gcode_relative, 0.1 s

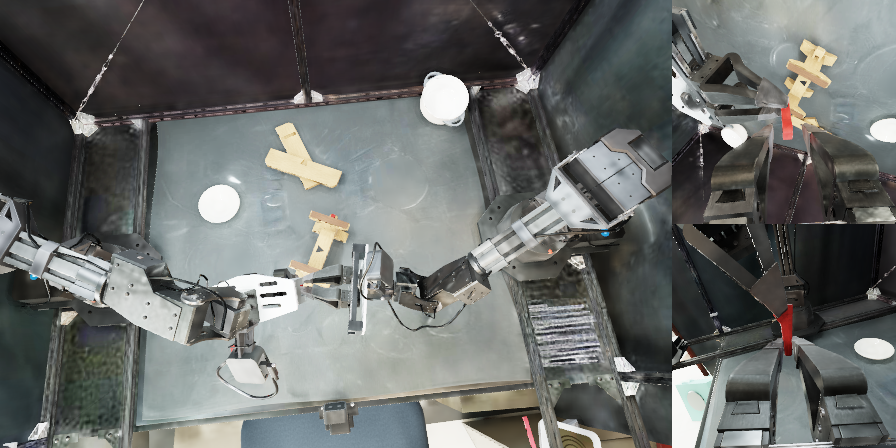R -99 31 243, 17 98 3, 97 -17 -16, 7. L -98 55 275, 27 -41 -87, 8 91 -40, 25. Camera -222 -22 923, 31 -2 -95, -10 -99 -2

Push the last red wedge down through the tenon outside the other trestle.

T1 G91 G1 X0.0 Y0.0 Z0.0 A0.0 B0.0 C0.0 S0.0
T2 G91 G1 X0.3 Y0.2 Z-0.8 A0.0 B0.0 C0.0 S22.2
